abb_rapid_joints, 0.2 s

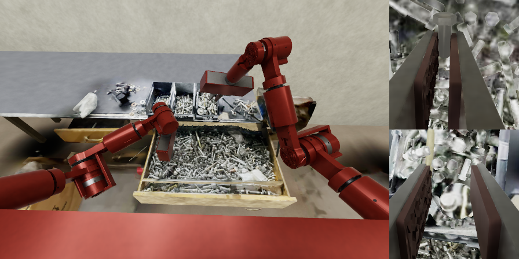R joints 164 -109 -97 -55 4 99 20, 627 -62 106, 47 22 -86, 10 -98 -19, 21. L joints -127 -103 149 -71 -25 100 -146, 476 124 -115, 0 0 -100, 100 -7 0, 6. Torso joints 512. Base. Head 0 52. Camera 113 2 549, 61 2 -79, 3 -100 -1
T_ROB_R: MoveAbsJ [163.7,-109.2,-97.2,-55.0,3.7,98.7,19.5], vmax, fine, tool0;
T_ROB_R: g_MoveTo 20.5;
T_ROB_L: MoveAbsJ [-126.7,-102.5,148.5,-70.6,-25.2,100.2,-146.3], vmax, fine, tool0;
T_ROB_L: g_MoveTo 5.5;
Set_torso [511.7];
Set_base [0.0,0.0,0.0];
Set_head [0.0,51.5];

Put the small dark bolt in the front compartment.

T_ROB_R: MoveAbsJ [163.2,-109.2,-96.5,-56.1,4.4,100.1,19.4], vmax, fine, tool0;
T_ROB_R: g_MoveTo 21.5;
T_ROB_L: MoveAbsJ [-127.2,-102.4,148.3,-72.8,-25.7,101.8,-146.5], vmax, fine, tool0;
T_ROB_L: g_MoveTo 0.0;
